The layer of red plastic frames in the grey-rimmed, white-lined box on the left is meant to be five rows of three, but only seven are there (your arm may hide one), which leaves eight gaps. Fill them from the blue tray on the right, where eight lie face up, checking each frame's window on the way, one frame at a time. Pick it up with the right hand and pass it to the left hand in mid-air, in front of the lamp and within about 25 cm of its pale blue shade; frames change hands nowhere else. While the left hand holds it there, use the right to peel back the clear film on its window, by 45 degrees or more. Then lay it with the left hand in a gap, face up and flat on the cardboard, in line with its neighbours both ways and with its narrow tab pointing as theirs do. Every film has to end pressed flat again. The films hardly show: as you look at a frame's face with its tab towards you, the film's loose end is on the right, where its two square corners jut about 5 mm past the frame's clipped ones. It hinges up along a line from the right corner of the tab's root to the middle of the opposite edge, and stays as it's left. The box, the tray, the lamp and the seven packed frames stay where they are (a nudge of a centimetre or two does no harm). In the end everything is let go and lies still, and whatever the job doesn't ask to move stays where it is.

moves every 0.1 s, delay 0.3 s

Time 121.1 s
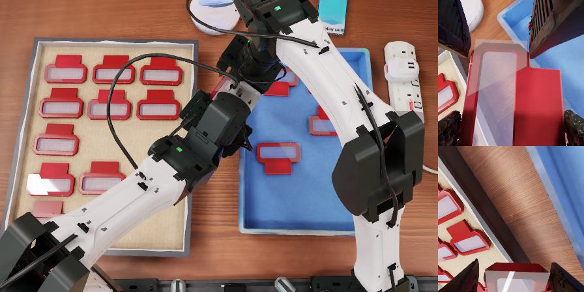C572 R505685347467594507581531450057 L501687333516568571579535449070

R516507516500499506500 L499502500492509495490
R511514504500499512500 L497500502489513491490
R508514492501499518500 L500496502488517488490
R509507477501498521500 L502494501487520487490
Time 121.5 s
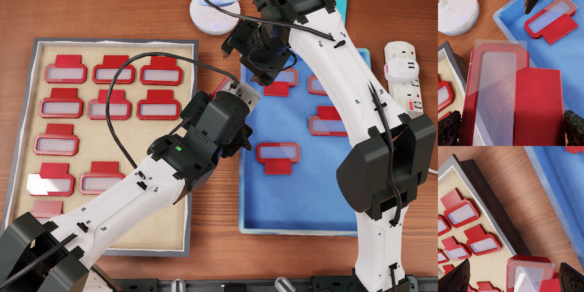C572 R509678353465593513578537449064 L501688333518571569578532446070

R509495471503498524500 L505493500486523486490
R508492469503499525500 L506495500486524485490
R508496467502499524500 L506500499485524485490
R504504472497498517500 L507507496489519489490
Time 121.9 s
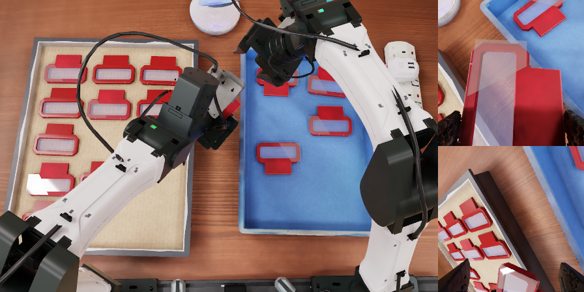C572 R513680355449583523569555452064 L498687334532577555574515435070

R499509472496498518500 L508506496489519489490
R496510476499498519500 L507504496488519489490
R498512475496498516500 L505504500491516490490
R496512477495499516500 L505504500491516489490
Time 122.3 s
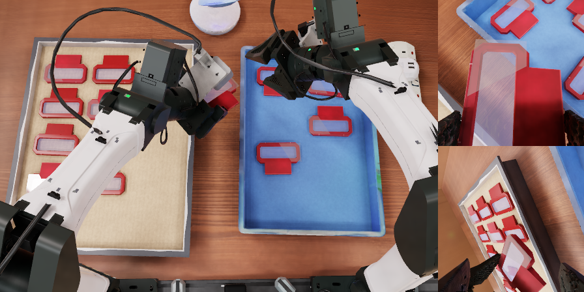C572 R516674349433567532554574459064 L497685335550579537563496422070

R494512480497499517500 L505504497490517489490
R496515480495499514500 L504504499492515490490
R498517482491499509500 L508504498496512491490
R499516486491498505500 L511504496498511493490
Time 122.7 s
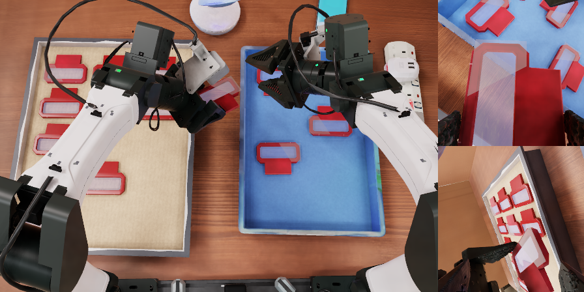C572 R514673346423551538540585467064 L497684334560577519551481416070

R500513489493498503500 L511504494497509494490
R501513490495498502500 L509507495497507496490
R501514490495498501500 L508508495497505497490
R502514490495499501500 L506508496498504498490
